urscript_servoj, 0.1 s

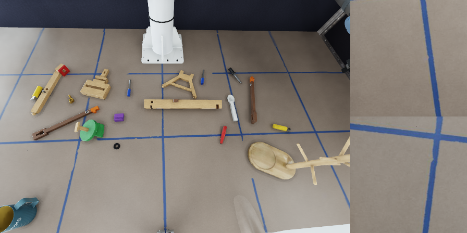R joints 85 -94 97 -92 134 -2, 459 -785 193, -7 1 -100, 11 -99 -2, 88. L joints -90 -80 -102 -88 -135 9, 409 839 233, -3 3 -100, -15 -99 -2, 88. Camera 807 5 703, -41 7 -91, 6 100 5
servoj([1.4815, -1.6365, 1.6858, -1.6101, 2.3471, -0.0320]) # right
rq_move(0) # right
servoj([-1.5753, -1.3884, -1.7725, -1.5353, -2.3573, 0.1655]) # left
rq_move(0) # left

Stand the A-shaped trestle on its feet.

servoj([-1.5498, -1.3857, -1.7936, -1.5339, -2.3475, 0.1185]) # left
